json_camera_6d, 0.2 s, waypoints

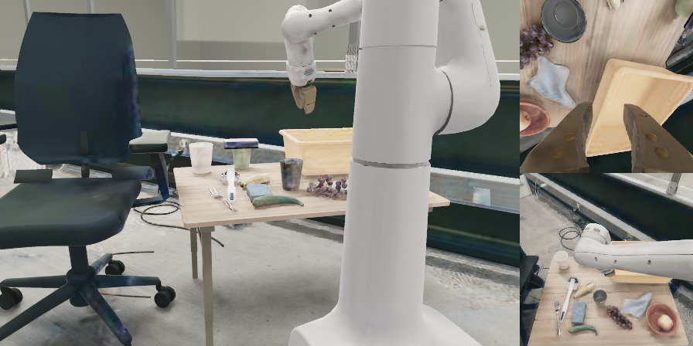R 148 -213 1363, 15 80 58, -46 -47 75, 50. Camera 406, 0 -97 -26
{"arm": {"position": [0.148, -0.213, 1.363], "rotation": [-0.875, 0.380, -0.299, -0.460, -0.468, 0.754], "gripper": 0.050}}

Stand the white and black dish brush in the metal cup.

{"arm": {"position": [0.111, -0.198, 1.354], "rotation": [-0.812, 0.438, -0.386, -0.568, -0.441, 0.695], "gripper": 0.050}}
